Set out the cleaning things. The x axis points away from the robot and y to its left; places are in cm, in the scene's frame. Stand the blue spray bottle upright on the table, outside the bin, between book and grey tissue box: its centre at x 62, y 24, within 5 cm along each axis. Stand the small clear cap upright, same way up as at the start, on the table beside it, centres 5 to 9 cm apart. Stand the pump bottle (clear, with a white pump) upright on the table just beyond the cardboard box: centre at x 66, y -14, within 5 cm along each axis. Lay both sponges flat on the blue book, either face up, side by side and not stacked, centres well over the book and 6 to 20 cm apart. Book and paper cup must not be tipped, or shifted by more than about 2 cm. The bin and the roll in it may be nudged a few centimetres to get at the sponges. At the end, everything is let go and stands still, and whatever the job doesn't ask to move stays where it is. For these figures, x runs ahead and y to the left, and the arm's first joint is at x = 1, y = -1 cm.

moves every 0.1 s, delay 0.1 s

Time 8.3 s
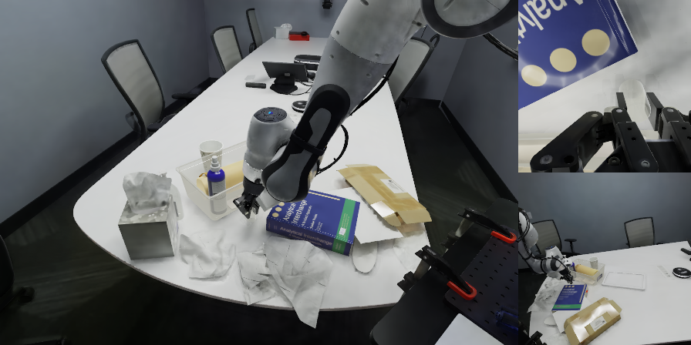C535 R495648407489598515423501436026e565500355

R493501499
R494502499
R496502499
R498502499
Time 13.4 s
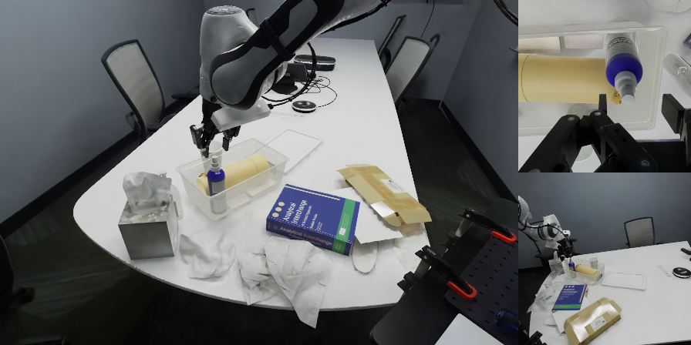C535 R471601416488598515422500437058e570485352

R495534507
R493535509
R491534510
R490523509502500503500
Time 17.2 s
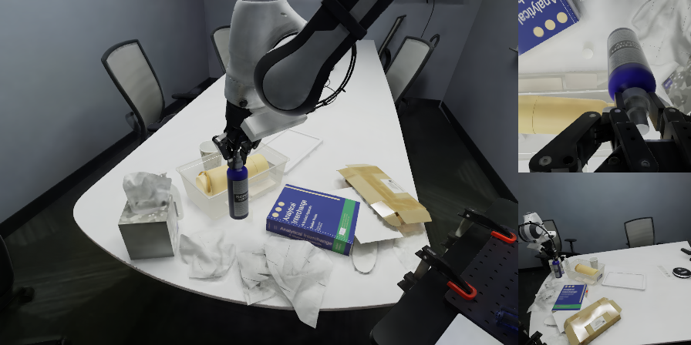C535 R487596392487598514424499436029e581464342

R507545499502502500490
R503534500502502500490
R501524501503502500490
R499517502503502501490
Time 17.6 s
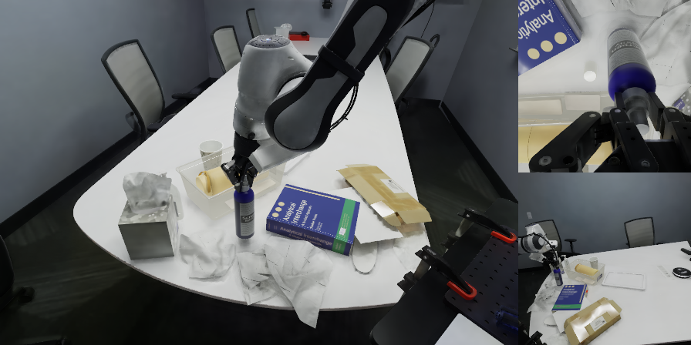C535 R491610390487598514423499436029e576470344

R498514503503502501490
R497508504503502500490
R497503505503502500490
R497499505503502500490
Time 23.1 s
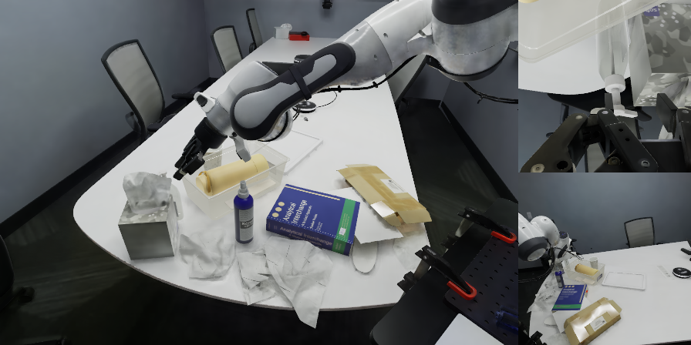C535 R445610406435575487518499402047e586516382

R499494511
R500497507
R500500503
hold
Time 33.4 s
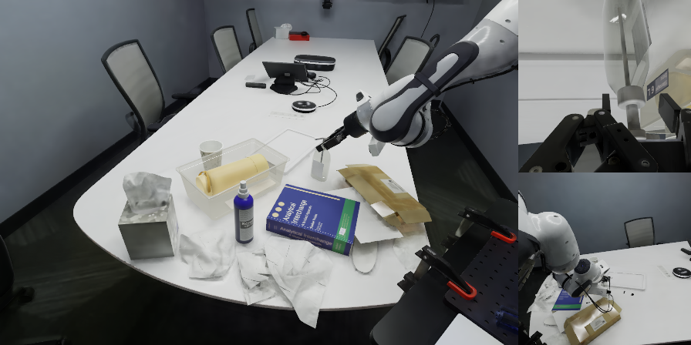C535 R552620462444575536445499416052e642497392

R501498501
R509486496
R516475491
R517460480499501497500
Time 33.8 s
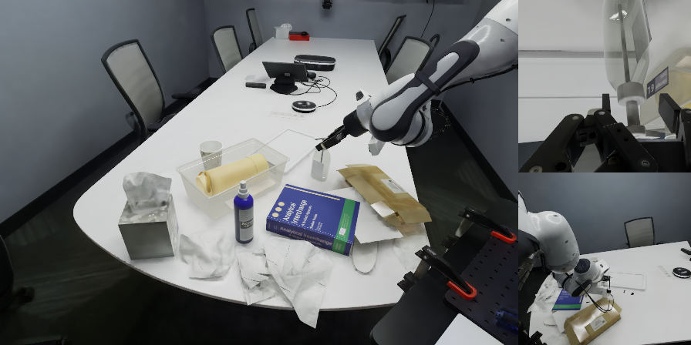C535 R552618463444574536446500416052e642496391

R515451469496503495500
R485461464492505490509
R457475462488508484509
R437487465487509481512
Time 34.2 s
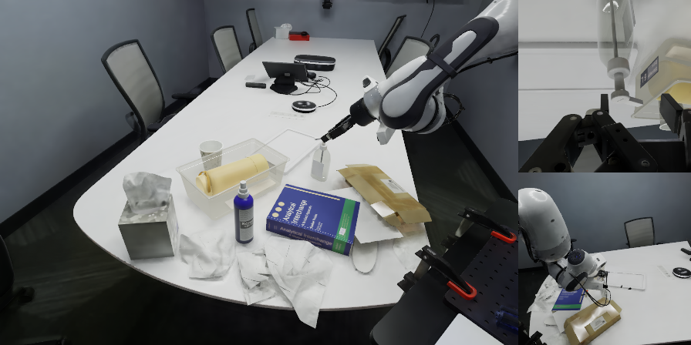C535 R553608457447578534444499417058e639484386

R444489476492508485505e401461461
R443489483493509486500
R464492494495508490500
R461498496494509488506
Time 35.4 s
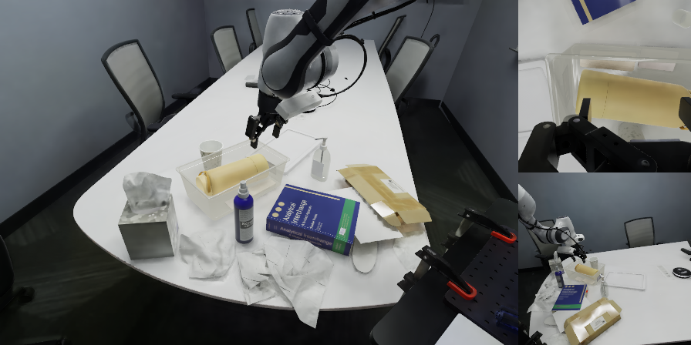C535 R501604434492599511428502430086e579477357

R449556500499505492500
R458562500501503495500
R466564498502501497500
R470563495
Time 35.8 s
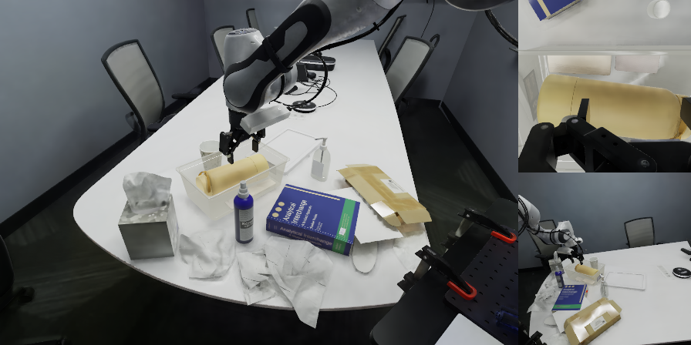C535 R488617430500600507425505434088e569494358

R473557494
R475551494
R480535497
R484521499
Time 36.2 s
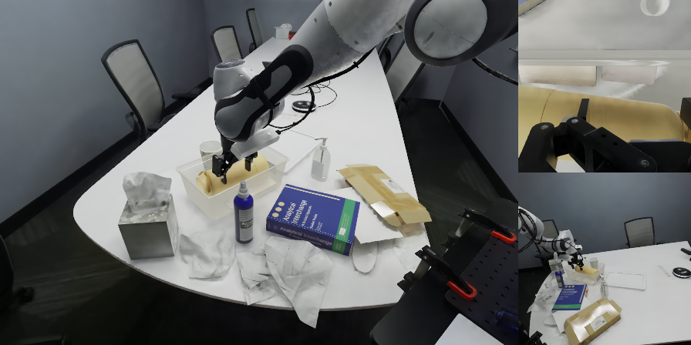C535 R483632428502600508425506434088e564508359

R488511500
R490505500
R493504499
R494505498
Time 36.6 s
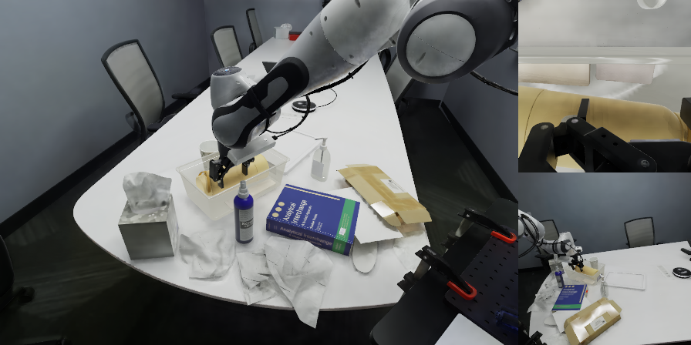C535 R480635428501600508425506434088e564513359

R495506498
R497506498
R498504499
hold
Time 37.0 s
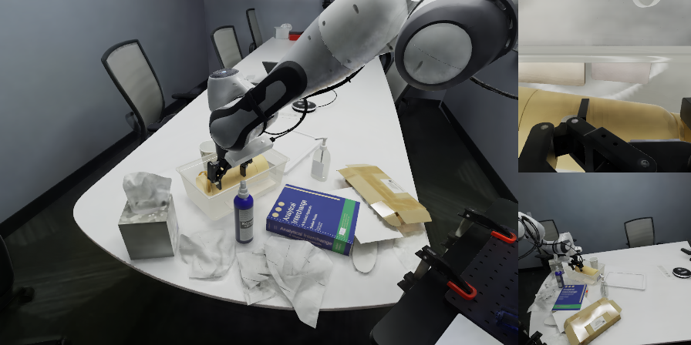C535 R479636427502600508425507434088e563515358

R501499502
R502498502
R502498501
hold
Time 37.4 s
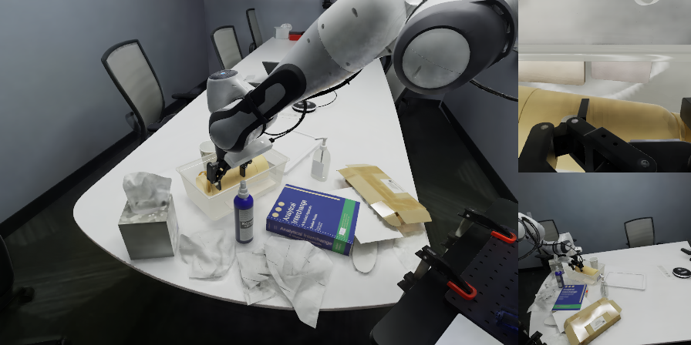C535 R479636428502600509425507434088e563516358

hold
R501499498
R501499498
R501499498
hold
R501509499
R502520499
R502530499
R500536500
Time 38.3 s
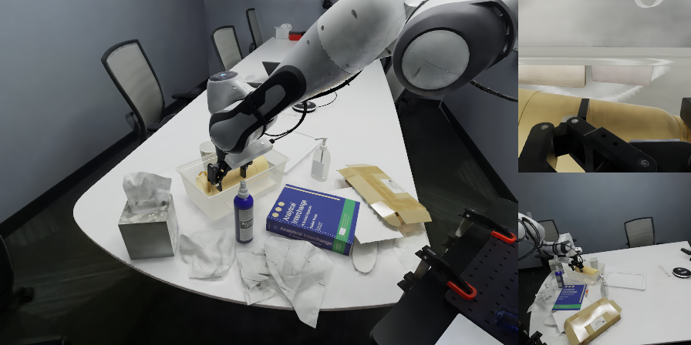C535 R480638427503600509425508434088e563517358

R497530503500500501500
R494527505
R493523506
R494517507
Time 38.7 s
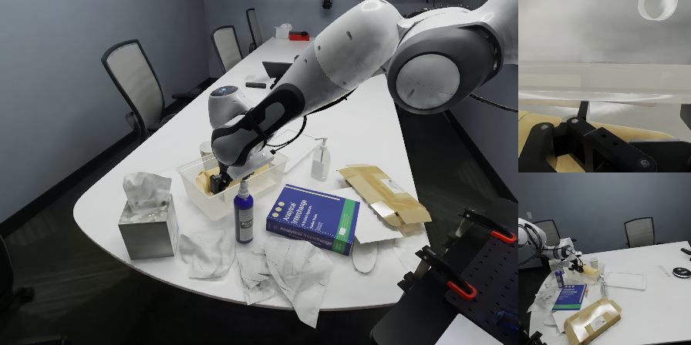C535 R481646426504600508426509433088e563523358

R495516506
R496515505
R496511505
R496511504
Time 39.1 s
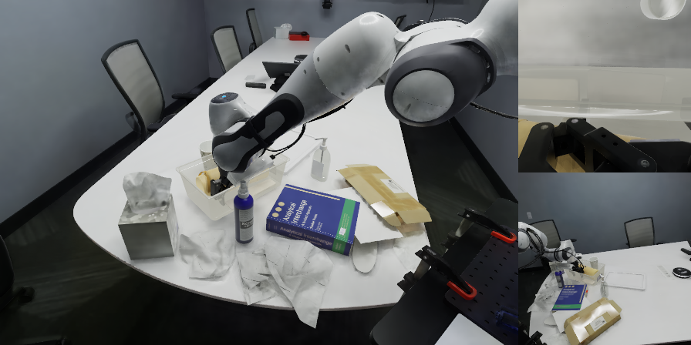C535 R481650426504600508426509433088e563527358

R496511504
R496511504
R496512504
R497513504
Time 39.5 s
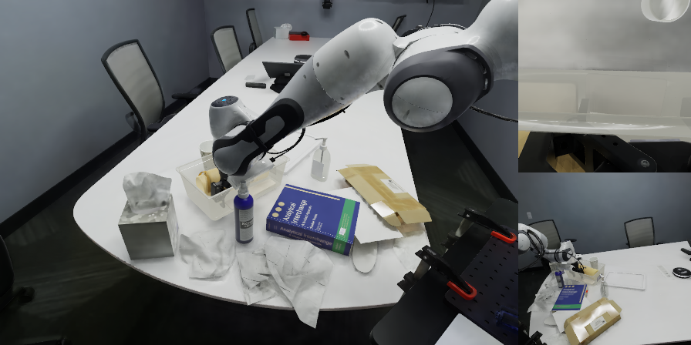C535 R481652426504600508426509433088e563529358

R497512504
R496510505
R495507505500501503500
R496506505500501503500
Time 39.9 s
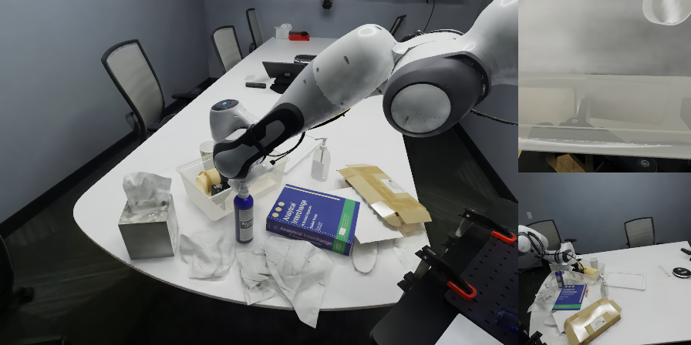C535 R481654426504600508426509433088e563531358

R496506504
R497506504
R497506504
R497506503
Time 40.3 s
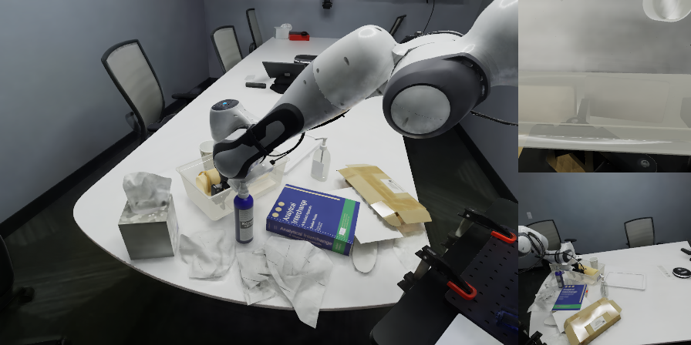C535 R481654426504600509426509434088e564532359

R497506502
R498506500
R499506499
R500505498
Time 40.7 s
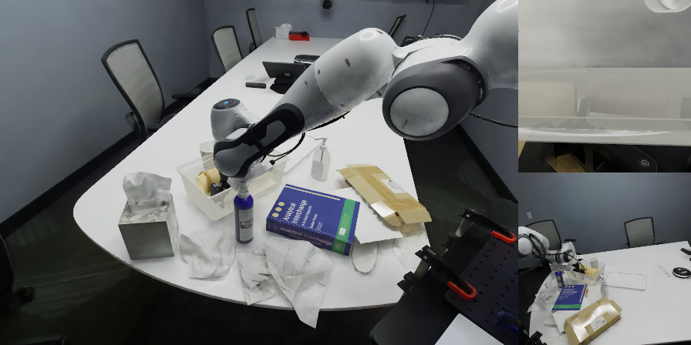C535 R480654427502600508425507434088e564533359

R500505498
R501505498
R501505498
R501505498
R501505498
R501505498
R501502498498499502500
R501498497497499503500
R501498497497499503500
R501498497498498502500
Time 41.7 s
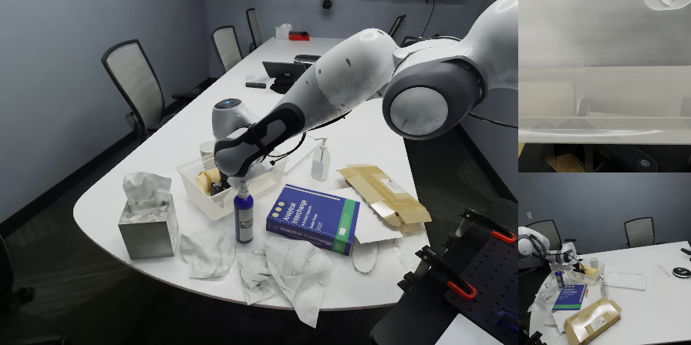C535 R480655428501600507424505435088e565533360

R501498496
R501497496
R504498498
R506498500
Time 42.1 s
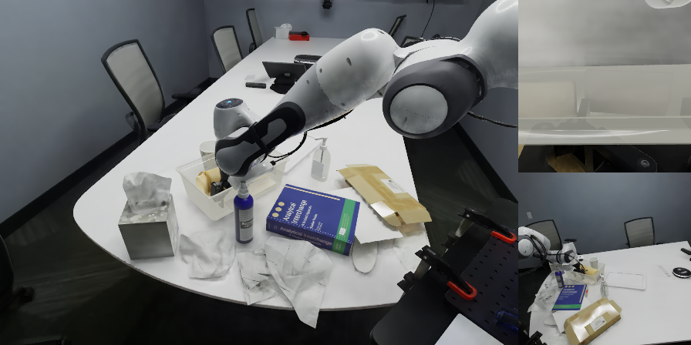C535 R480655428500600507424504435088e565533360

R508498501
R510499502
R510499501
R509498499
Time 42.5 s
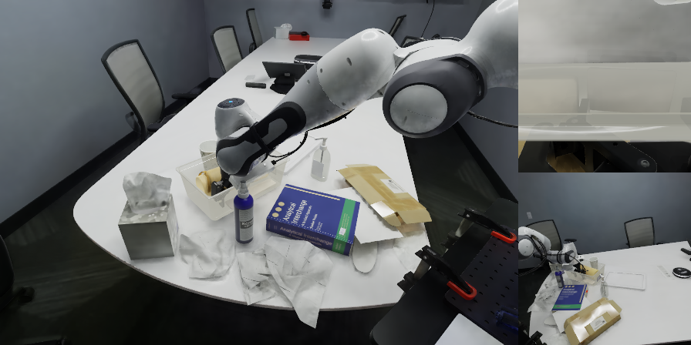C535 R480655429499600507425504434088e565533361

R509498498
R509498498
R507500496497499500500
R506503495496499502500
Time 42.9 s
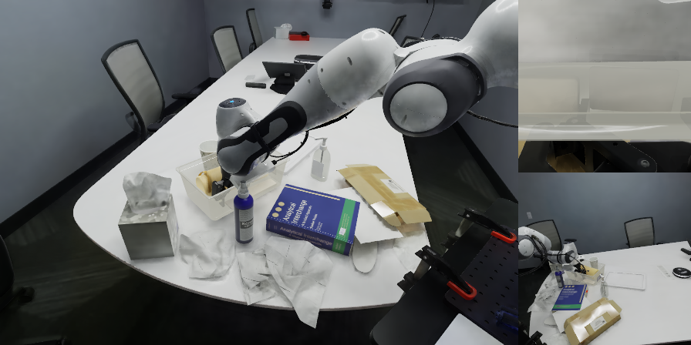C535 R480655429498600507425503434088e566533361

R506502495496499501500
R506502495497499501500
R506501495
R506501495
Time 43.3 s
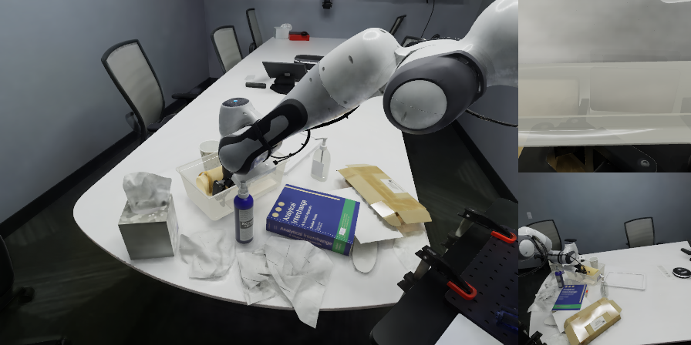C535 R480655429496600505425500434088e566533362

R506501495
R506501495
R506501495
R506501495
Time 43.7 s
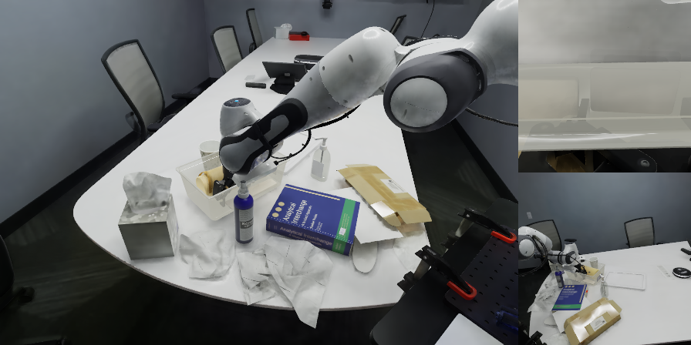C535 R481655429496600504425500434088e566532362

R504501496
R503501496
R502501497
R502501497
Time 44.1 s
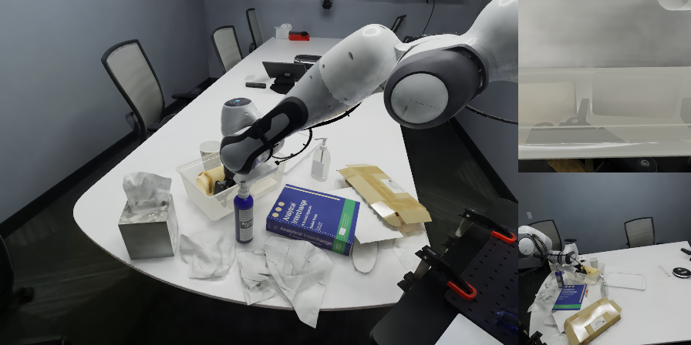C535 R482655429496600504425500434088e566531362

R501501498
R500501498
hold
hold
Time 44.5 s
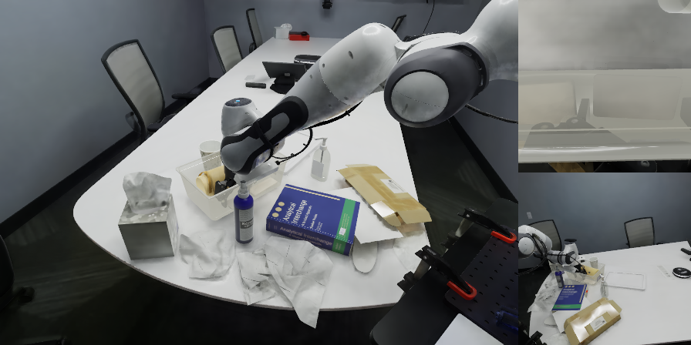C535 R482655429496600504425500434088e566531362

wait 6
R500499498500500499495
R500498498500500499495
R500498498500500499490
R500496499500500500494
R500495499500500500488
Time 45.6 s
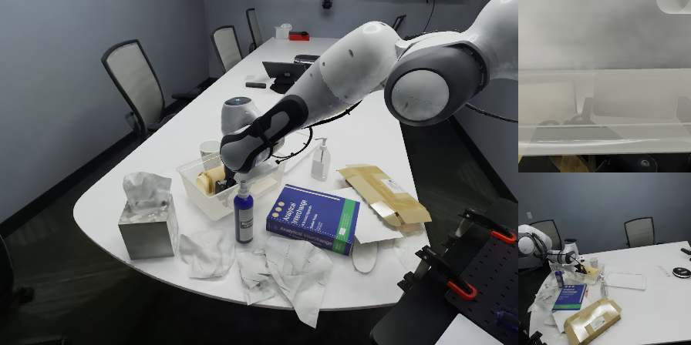C535 R482654428497600503425500434080e566530362

R500497499500500500493
R500497499500500500480
R499497500500500500481
R499497500500500500482
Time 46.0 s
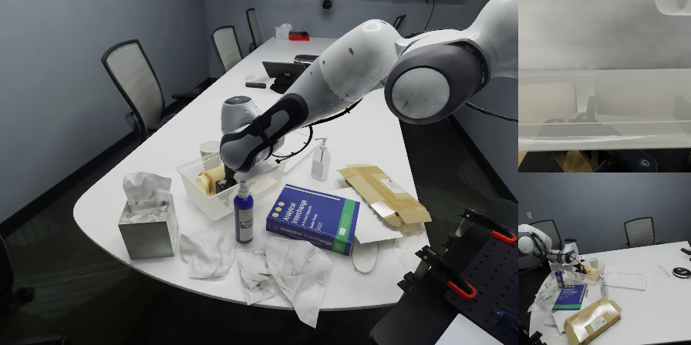C535 R482654428497600503425500434076e566529362

R499497500
R499497500
R499497500
R499498500
R499498501
R499498501
R499486502
R499475502
R499461503
R500450504
R502435504
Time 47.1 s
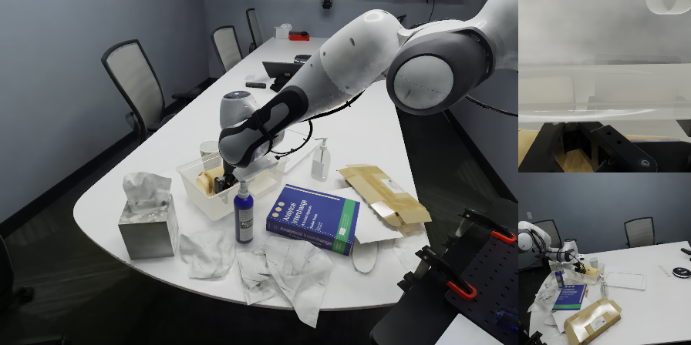C535 R481649428497600503425499434076e566524362

R505423503
R516418499501498499490
R526416495501496499490
R551440485501489498490
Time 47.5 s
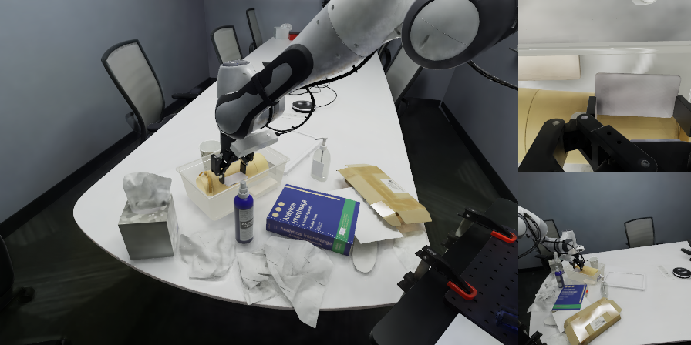C535 R480629429495600503425498434076e567508362

R572463478501483498490
R586484473501479499490
R592495471501478500490
R587502472502477501490
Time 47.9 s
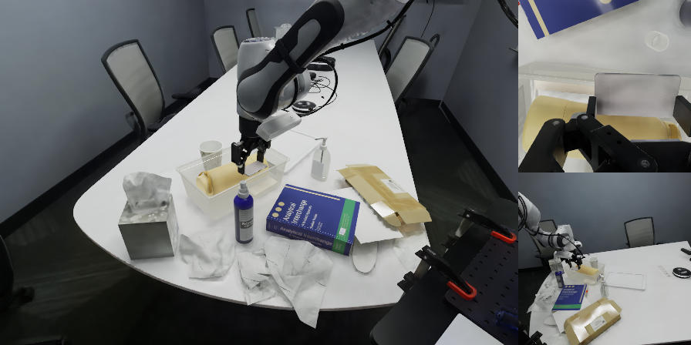C535 R498619423498600501436499423076e574487360

R579505475502478502490
R560516480503484503490
R545526486503490503490
R527534494503495503490
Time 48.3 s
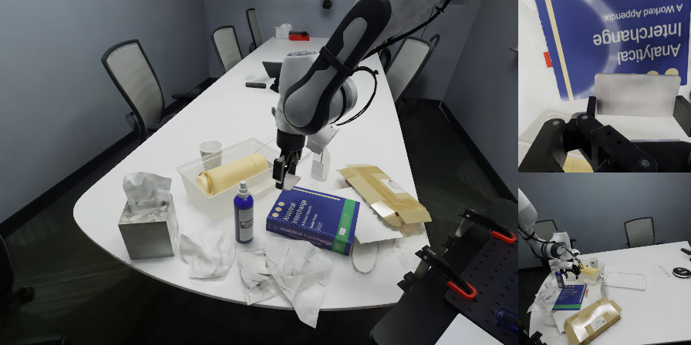C535 R521625413498600499452498412076e583476361

R515539499503497503490
R503535506504498503490
R497531511504499503490
R493526515504499503490
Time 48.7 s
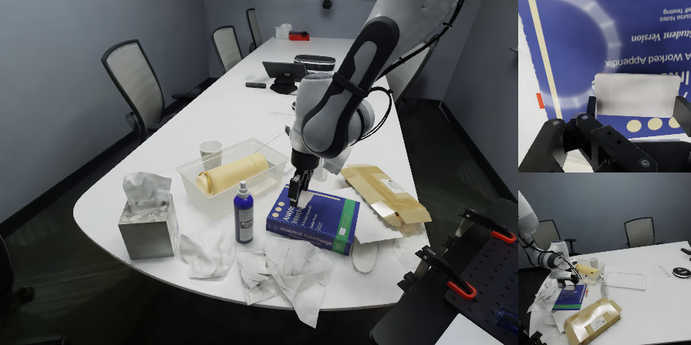C535 R530635408499600499454498411076e583478363

R491522517504499503490
R489515519504499503490
R488509520504499503490
R487505521504499503490
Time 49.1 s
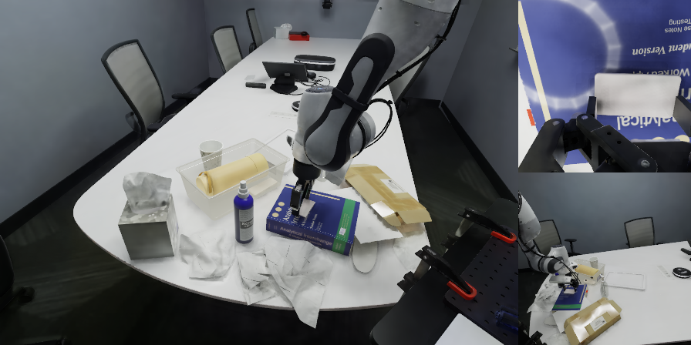C535 R531640406499600499454498411076e581482364

R487503521504499503490
R487503521504499503490
R488503521504499503490
R491504518503500502490
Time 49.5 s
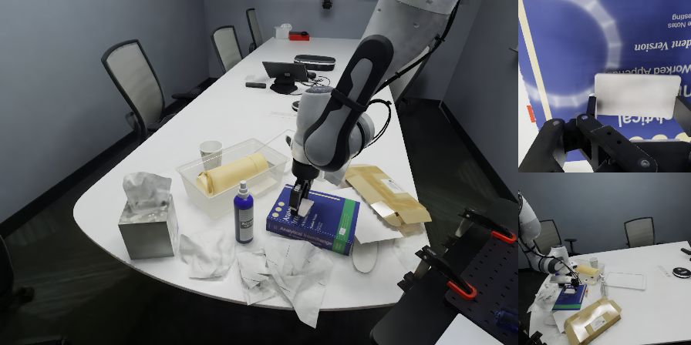C535 R530640408498600500455499411076e581483365

R494504513
R497503507
R498502503
hold
